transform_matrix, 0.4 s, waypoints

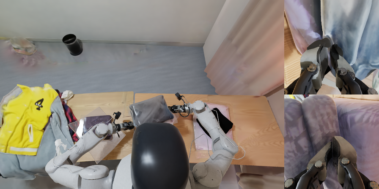R 464 -162 127, 12 89 -43, -6 -43 -90, 0. L 346 113 117, 28 -85 -44, 15 -41 90, 0. Camera 77 26 1247, 42 1 -91, -1 -100 -1
right matrix: 0.991 -0.058 0.119 0.464 -0.132 -0.430 0.893 -0.162 -0.001 -0.901 -0.434 0.127; gripper: 0.000
left matrix: 0.950 0.149 0.276 0.346 0.313 -0.414 -0.855 0.113 -0.013 0.898 -0.439 0.117; gripper: 0.000

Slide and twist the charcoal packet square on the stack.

right matrix: 0.994 -0.048 0.103 0.425 -0.113 -0.398 0.911 -0.172 -0.003 -0.916 -0.400 0.136
left matrix: 0.995 0.034 0.090 0.381 0.096 -0.394 -0.914 0.092 0.004 0.918 -0.396 0.131
